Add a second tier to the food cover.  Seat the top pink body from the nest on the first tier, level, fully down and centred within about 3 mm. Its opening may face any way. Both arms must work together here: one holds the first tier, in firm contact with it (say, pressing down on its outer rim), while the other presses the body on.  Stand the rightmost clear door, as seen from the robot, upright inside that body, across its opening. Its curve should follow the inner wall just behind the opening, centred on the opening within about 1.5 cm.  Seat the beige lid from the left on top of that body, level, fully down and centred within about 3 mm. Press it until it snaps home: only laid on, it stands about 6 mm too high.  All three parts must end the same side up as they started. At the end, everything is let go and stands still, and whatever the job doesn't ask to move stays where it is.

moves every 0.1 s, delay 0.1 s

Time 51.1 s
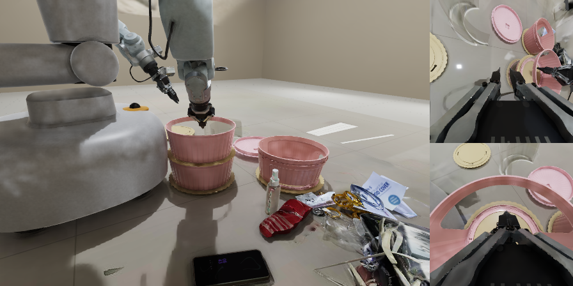C521 R489563458501576565600500499000e486448339 L458549508561578486541454421019e349449567

R497473480 L475517526495492499500
R497473479 L476517529496491499500e477488494
R497483488 L483512516497495501500e486495495
R498485486 L486510518497495500500
R498481480 L483511522495493498500
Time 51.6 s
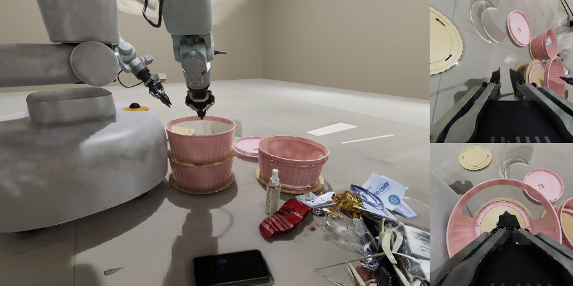C521 R489551449501576565600500499000e485432333 L448555519564576488550447431019e338442565

R501479473501500500500 L474518530496492499500
R500480473503500500500 L474517529495492499500
R501484470503500501500 L474517529495492499500
R501486468502499501500 L474517529496492500500
R504487467502499500500 L474517528495491500500
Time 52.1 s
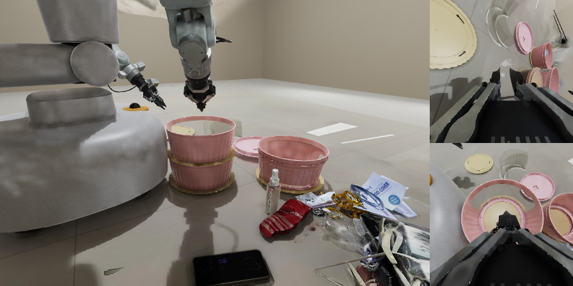C521 R490541436501573568600500499000e482415329 L437561531568572489556439444019e334437564

R504488466503500500500 L475516528495491499500
R504490466502500500500 L474518529496492499500
R504491465502500500500 L474517529496492499500
R506489466503499500500 L474517530495492499500
R505490464502499501500 L473517529495492500500
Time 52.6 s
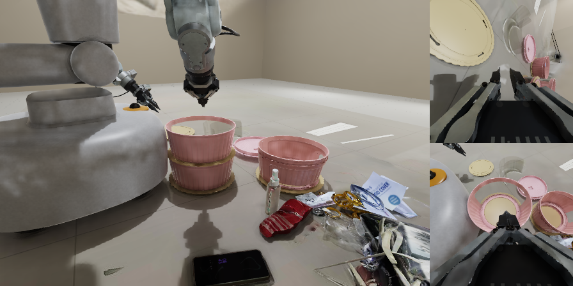C521 R492534421500568573600499501000e479401329 L426567544572569493561432459019e332436563

R504495478e502486505 L483512518498495500500
R502500491e504495504 L484511516497495500500e496505496
L482513520495493498500
L475517529495492499500
L476520526495492499500
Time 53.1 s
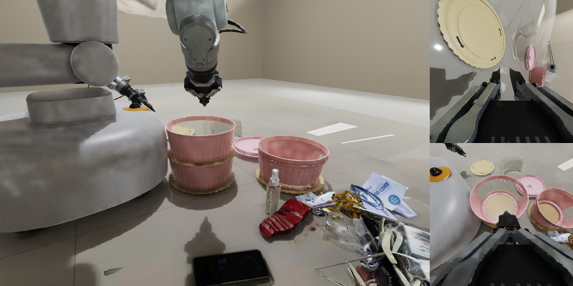C521 R493532413499568574600500501000e480396331 L417573555575567496563428473019e330439562

L478522526495491499500
L480522522495492499500
L482525522496492499500
L484527519496492499500
L486525515496493499500
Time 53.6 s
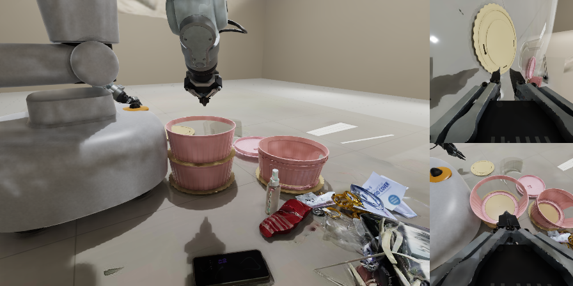C521 R493532413499567574600500501000e480396331 L408584565577564501564424490019e331447559

L491515512498496500500
L493512510498497500500
L495512508498496499500e499515491
L494514506498496499500e498515491
L495511506498497499500
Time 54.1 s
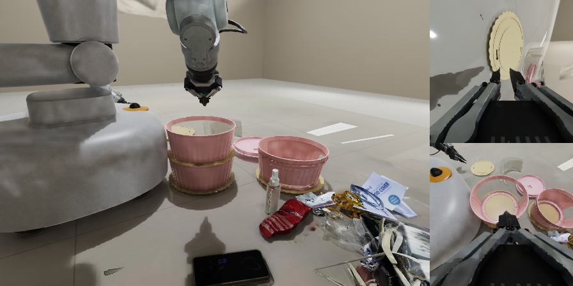C521 R493532413499567574600500501000e479396331 L404592569578563504563422499019e333455556

L496508507
L496507506499498500500
Re496502497 L497507504499497500500
Re496502496 L497507503
L497507503499498499500
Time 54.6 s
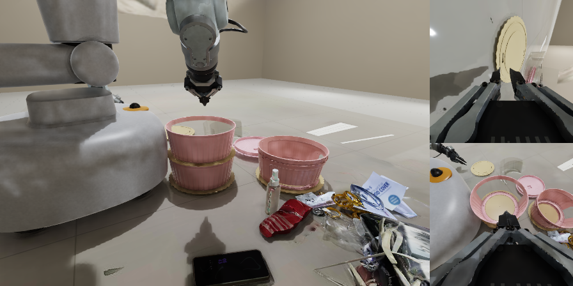C521 R493532413499567574600500501000e479396330 L402596571578563505563422503019e333459554

R498501500 L498505504
R498502500 L499502502
hold
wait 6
L497500501
L494500502
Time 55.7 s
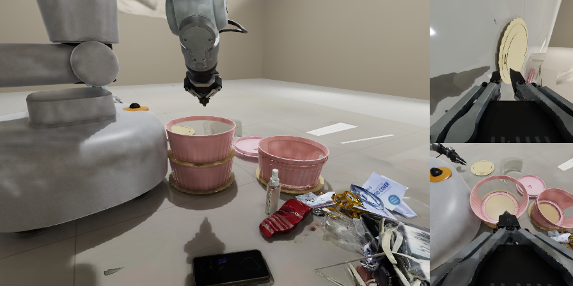C521 R493532413499567574600500501000e478397330 L402597572578562506562421504019e334461553

L491501502
L490501502
L490501502
L491502502
L494502501
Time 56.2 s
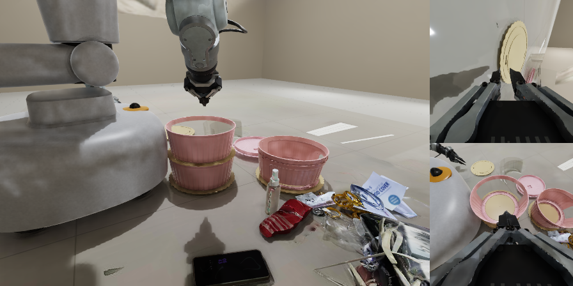C521 R493532413499567574600500501000e478397330 L399597573579562506561421504019e333461553

L497501499
L499501498
L499501498
L498501498
L498501498
L498501499
L499501499
L499501499
L499501499
L499501499
L499501499
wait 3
L503501499
L506502499
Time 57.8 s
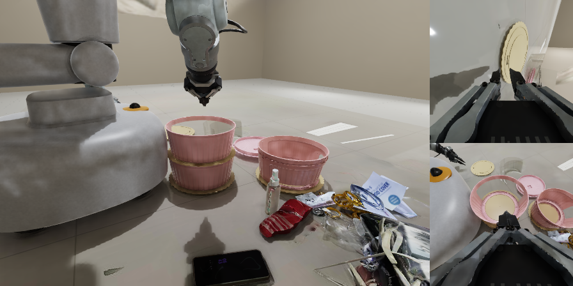C521 R493532413499567574600500501000e478397330 L398597573578562506562422504019e333461553

L509501499
L509500499
L509500499
L510500499
L507500500
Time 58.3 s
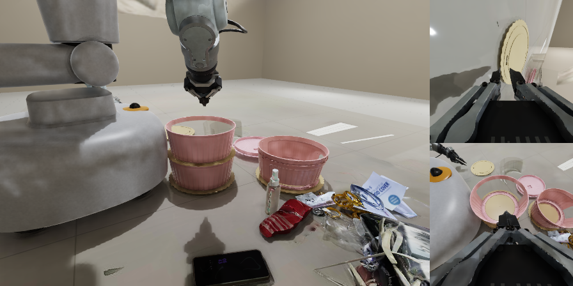C521 R493532413499567574600500501000e478397330 L401598573578562506562422504019e334462553

L504499500
hold
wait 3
L497499501
L494499501
L491499501
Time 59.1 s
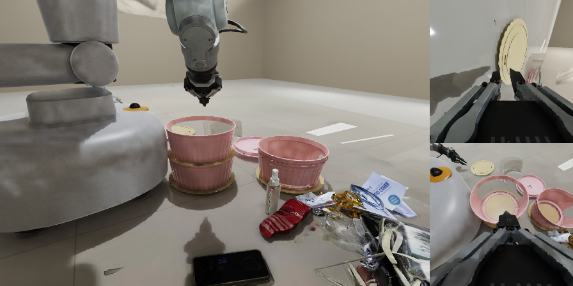C521 R493532413499567574600500501000e478397330 L402598573578562506562421504019e334462553

L490499501
L490500501
L490500501
L492500500
L495501500
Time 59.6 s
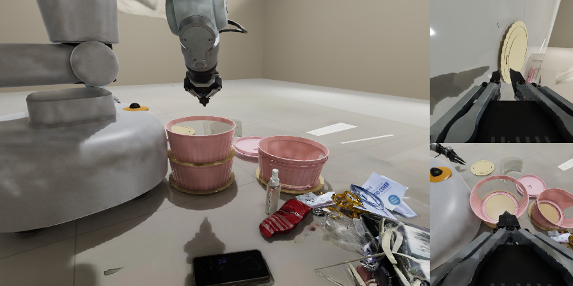C521 R493532413499567574600500501000e478397330 L399597573578562506562421504019e333461553

L498501500
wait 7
L503500500
L506501500
L509501499
L510500499
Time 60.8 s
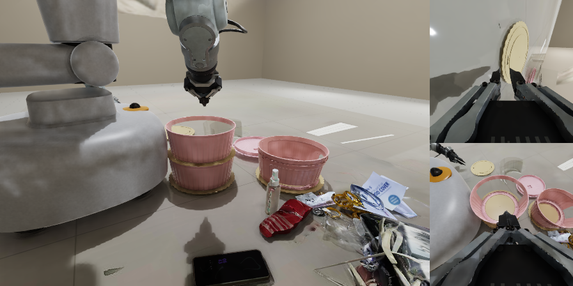C521 R493532413499567574600500501000e478397330 L399598573578562506562422504019e333462553

L510500500
L510500500
L507499500
L504499500
L502499501
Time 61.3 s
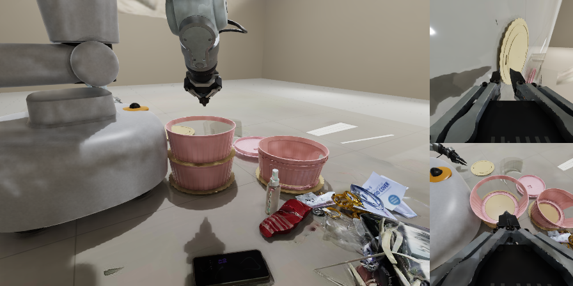C521 R493532413499567574600500501000e478397330 L402598572578562506562422504019e334462553

L502499501
L502499501
L502499501
L502499501
hold
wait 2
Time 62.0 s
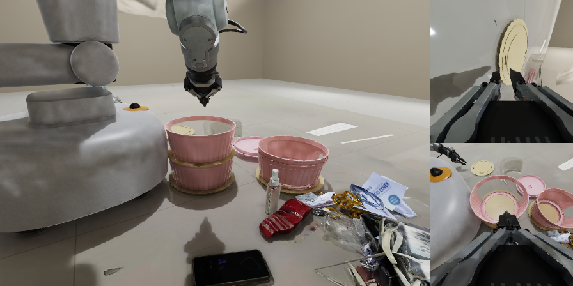C521 R493532413499567574600500501000e478397330 L402598573578562506562422504019e335463553

hold
L503507500
L506514500
L508517500
L506516503
L502510504
L503508503
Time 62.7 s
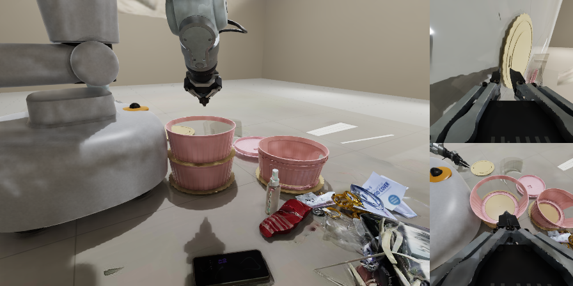C521 R493532413499567574600500501000e478397330 L406604572578562506562421504019e338469550

L505508502
L506507500
L504504501
L504502502
L505501500
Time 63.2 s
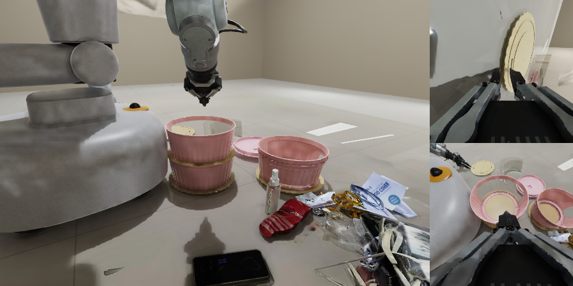C521 R493532413499567574600500501000e478397330 L409607573578562506562421504019e340472549

L506501499e498502497
L507501499e498502497
L506501498
L502501498499500500480
L501501498499500500480
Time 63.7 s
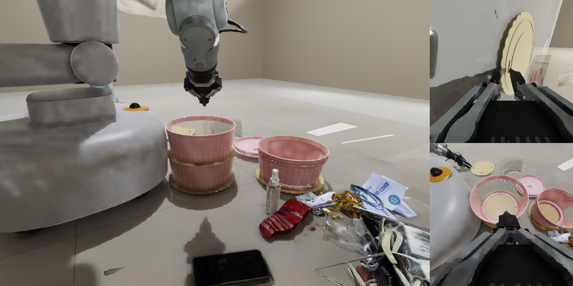C521 R493532413499567574600500501000e478397330 L411607574578562506562422504016e340472548

L500501499499500500487
L499501499500500501487
L499501499500500501487
L499501499
L498502499
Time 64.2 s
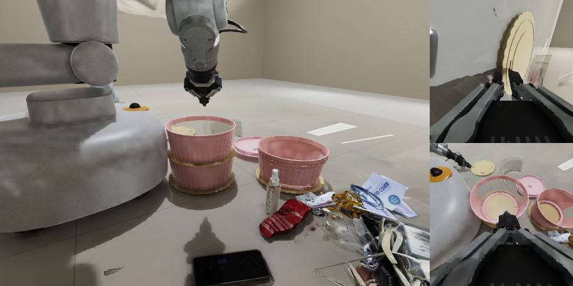C521 R493532413499567574600500501000e478397330 L412606574578562506562422504013e340472549

L498502499
L498502499
L498502499
L498502499
L498501499
L498501499
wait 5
L500487500500500499490
L502472500500500497490
L507461501500500494490
L513457499500500493489
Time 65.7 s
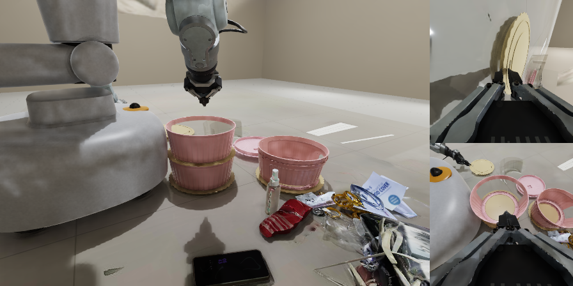C521 R493532413499567574600500501000e478397330 L411600574579561506561421504010e337467551

L518451499500501490491
L522445499501501486493
L510444498501503484495e484482500
L497443497500505483500e484484498
L495447492500507484500
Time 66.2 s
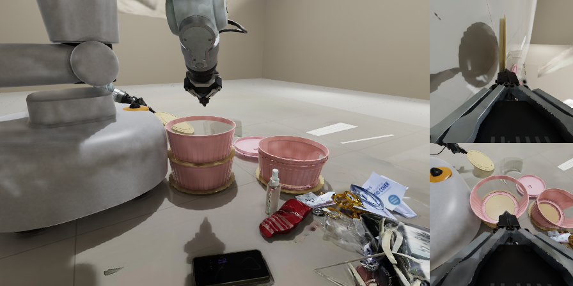C521 R493532413499567574600500501000e478397330 L416575573590543503543410502002e331456555

L501451485500510484500
L513459470498513485500
L519467464499514487498
L523473466499512489498
L522478469498510491498
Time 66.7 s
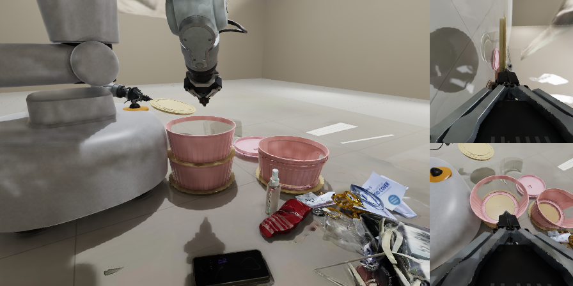C521 R493532413499567574600500501000e478397330 L418555560596521482520402497002e329453555

L520480471498510491498e501509496
L514486483499506494498e499508495
L514489484499506495498
L516489475499510495498
L522487471498511494498
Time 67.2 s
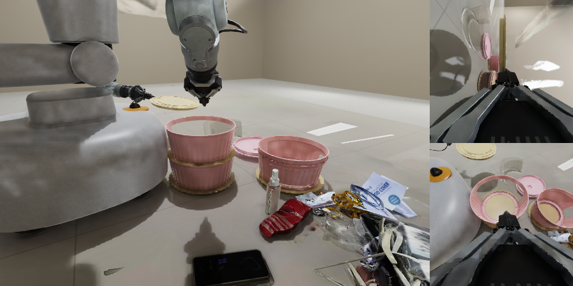C521 R493532413499567574600500501000e478397330 L425550546593511466511401497002e330456554

L515490483498506495498
L515491481498506496498
L516493473499509496498
L521490469499511495498e508514496
L515491481498507496498e504510496
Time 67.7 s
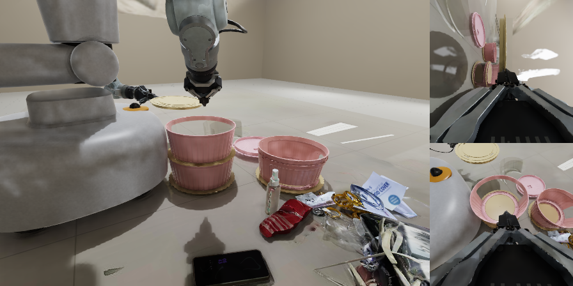C521 R493532413499567574600500501000e478397330 L432548532587506451505400498002e334460554

L516492484499504497498
L517494475499506497498
L521491467498508496498
L515492479499505497498
L514493481499504498498
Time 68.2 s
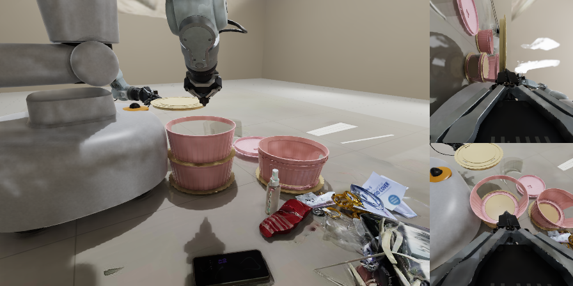C521 R493532413499567574600500501000e478397330 L439547520581502441502400499002e337465552

L516495474499504499498
L521492467499505498498
L514492479499503497498
L515492480499503497498
L517495474500503499498
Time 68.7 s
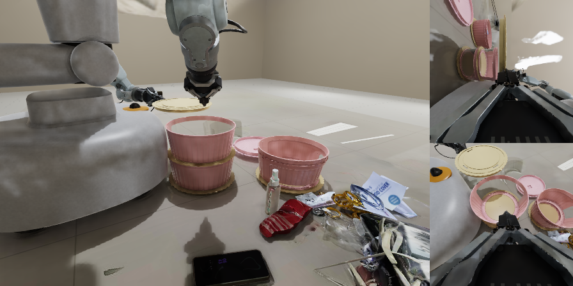C521 R493532413499567574600500501000e478397330 L445547508577502436502400499002e340468552

L521492467499504498498
L514491479499503498498
L514493480499503498498
L517495474499503498498
L520492466499504498498
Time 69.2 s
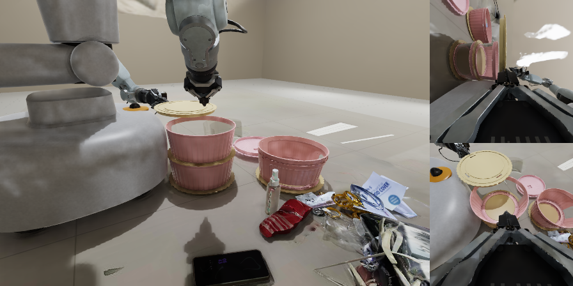C521 R493532413499567574600500501000e478397330 L452547495573502432502400499002e343472550

L513492479499503498498
L514492481499502498498
L517495474500503499498
L520492466499504498498
L514491479499503498498
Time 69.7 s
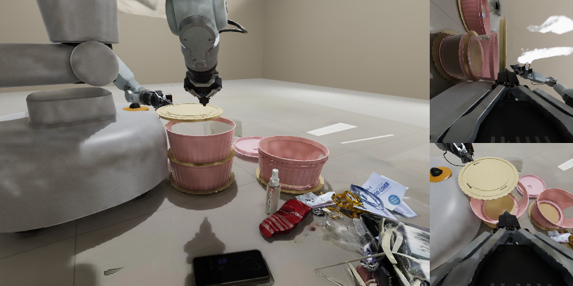C521 R493532413499567574600500501000e478397330 L459547481569502428502400499002e347477547

L512494481499503498498
L514496480499503499498
L515494478499503499498
L512495484
L511494487
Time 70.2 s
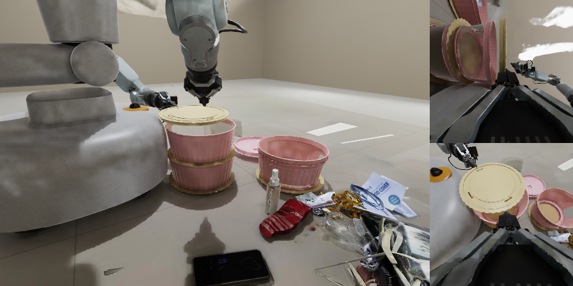C521 R493532413499567574600500501000e478397330 L464546470565502424502400499002e353482545

L509497490499501498498
L508499493e513503501
L507502497e512502502
L506501497
L506501497
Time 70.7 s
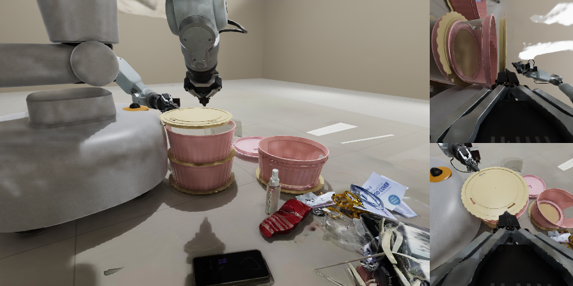C521 R493532413499567574600500501000e478397330 L467548465564501423501400499002e357484544

L506501497
L506501498
L505498500
L504496501
L504495502
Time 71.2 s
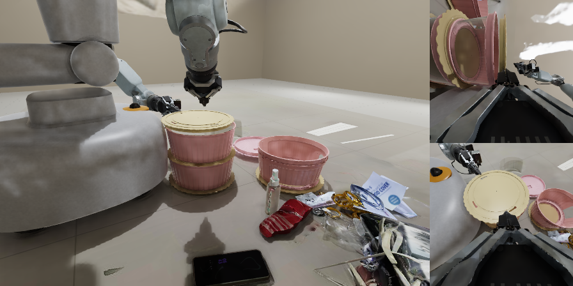C521 R493532413499567574600500501000e478397330 L468550464564501423501400500002e358485542

L503495502
L503495502
L503495502
L503495502
L503495502
L503496501
L502497501
L501498500
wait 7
L503503501
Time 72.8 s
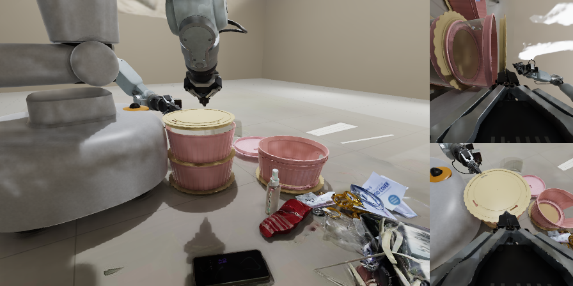C521 R493532413499567574600500501000e478397330 L469549464564500423500400500002e359485542

L506507501
L505510502
L501510501
L499510500
L499510499
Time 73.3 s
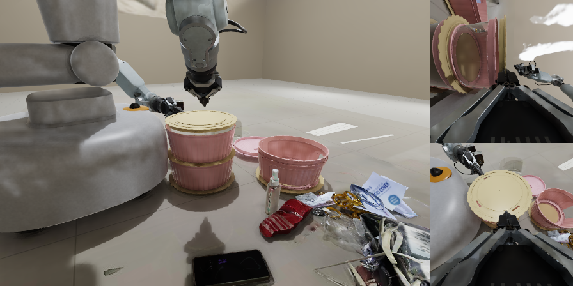C521 R493532413499567574600500501000e479397330 L471551465564500424500400500002e361487541

R498505513496500500500 L499507500e507500502
R495510527492500500500 L499505501e506498504
R493507537493500499500 L499503501
R493507537493500499500 L499501501500500501514
R493508537492499500500 L499498501500500501514
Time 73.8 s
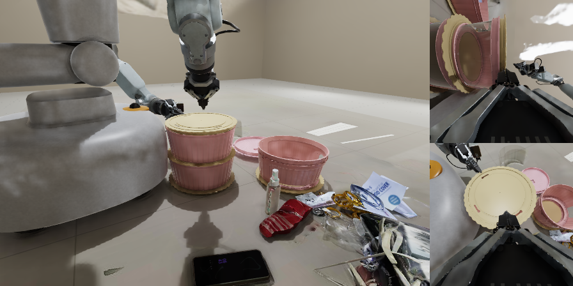C521 R492537422500576565600500500000e479402329 L471553464564500423500400500003e363487541

R494507537492499500500 L499497500500501501512
R494507537493500500500 L498499502500501500505
R494508537492500500500 L497501504
R494508534493499500500 L495504505
R497513526497499500500 L491504510
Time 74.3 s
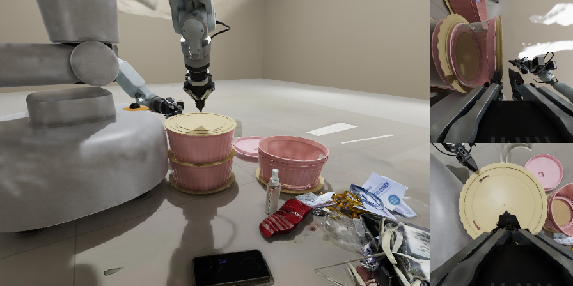C521 R488543438500586551600500501000e483420330 L470551465564499423499400501015e362486543

R499521515498500500500 L487504514
R502516504 L483506518501500501521
R501506501 L482506517501500501521
R502501499 L483508516501500502515
R502501499 L486507513500500502529
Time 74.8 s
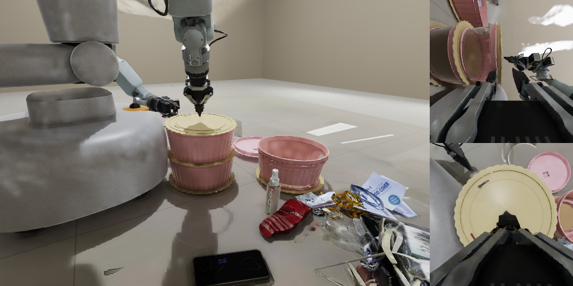C521 R487548444499587549600500501000e485432333 L465551473564499423499400500033e359483545

R502501498 L488506510500500501525
R502501498 L489507508501500501518
R502501499 L491507507501500502506e501495506
R502501499 L492506506e502495506
R502501499 L493505507
